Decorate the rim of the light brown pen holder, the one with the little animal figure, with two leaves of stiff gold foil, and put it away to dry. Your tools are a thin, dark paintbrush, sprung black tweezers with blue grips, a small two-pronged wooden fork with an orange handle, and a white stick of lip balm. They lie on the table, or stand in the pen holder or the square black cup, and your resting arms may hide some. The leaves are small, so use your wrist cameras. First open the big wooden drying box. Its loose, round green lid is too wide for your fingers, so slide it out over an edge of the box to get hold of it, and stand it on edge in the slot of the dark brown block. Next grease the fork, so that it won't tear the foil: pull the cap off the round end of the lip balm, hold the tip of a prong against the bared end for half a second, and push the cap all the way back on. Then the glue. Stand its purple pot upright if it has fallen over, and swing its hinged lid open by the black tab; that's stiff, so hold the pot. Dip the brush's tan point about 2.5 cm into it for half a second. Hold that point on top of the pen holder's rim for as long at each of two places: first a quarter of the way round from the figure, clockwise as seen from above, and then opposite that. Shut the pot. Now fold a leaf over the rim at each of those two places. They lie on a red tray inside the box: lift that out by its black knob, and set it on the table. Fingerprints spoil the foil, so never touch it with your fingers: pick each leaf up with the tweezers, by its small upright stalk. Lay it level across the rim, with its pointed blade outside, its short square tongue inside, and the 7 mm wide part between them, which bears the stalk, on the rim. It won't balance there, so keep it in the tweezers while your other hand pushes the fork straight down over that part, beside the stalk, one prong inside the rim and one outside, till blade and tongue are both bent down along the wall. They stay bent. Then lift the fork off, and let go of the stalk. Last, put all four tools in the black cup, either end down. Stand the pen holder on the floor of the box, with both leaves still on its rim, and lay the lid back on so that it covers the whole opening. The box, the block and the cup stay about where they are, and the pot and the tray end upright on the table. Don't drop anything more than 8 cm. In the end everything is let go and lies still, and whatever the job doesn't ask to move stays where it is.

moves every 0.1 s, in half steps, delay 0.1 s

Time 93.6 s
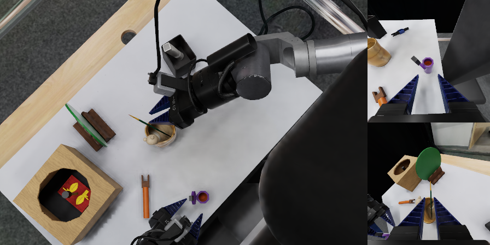C580 R479719291421556476495534594024e594649308 L507739238557554561573500432053e466640163

R503504497
R503504497
R502502496
R502502496
R503504497
R502502496
R502502496
R503502495
R503502495
R503504495
R505504496
R505504496
R505504496
R505504496
R505504496
R503502497
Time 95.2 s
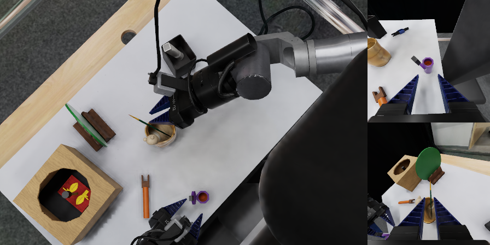C580 R480719291421556476495534594024e594649308 L507739238557554561573500432054e466640163

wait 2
R493514495
R486526493499502498500
R476528491
R475528493
R481520493
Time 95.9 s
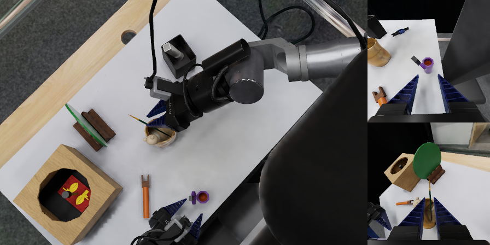C580 R477724290421557476496534594024e590651307 L507739238557554561573500432054e466640163

R486514496
R490506498
R496502498
R499500498500500500495
R497498500500500500495
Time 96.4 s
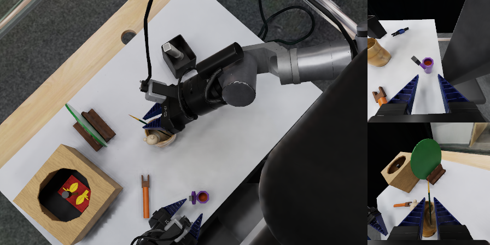C580 R475727289421557476496534594024e587651306 L507739238557554561573500432054e466640163

R497498500500500500491
R497498500500498500491
R497498500500500500492
R498500501500500500494
R499498498498500501495
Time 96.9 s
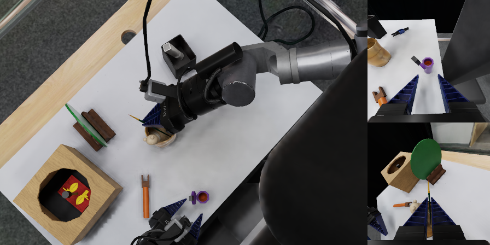C580 R475727289422557476496534594009e586651307 L507739238557554561573500432054e466640163

R498498501500500500495
hold
hold
hold
hold
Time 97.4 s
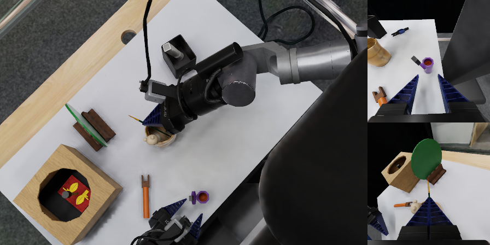C580 R475727289422557476496535594003e587651307 L507739238557554561573500432054e466640163

R498500501500500500506
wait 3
R490480504
R482460507
R480446507
R487446506
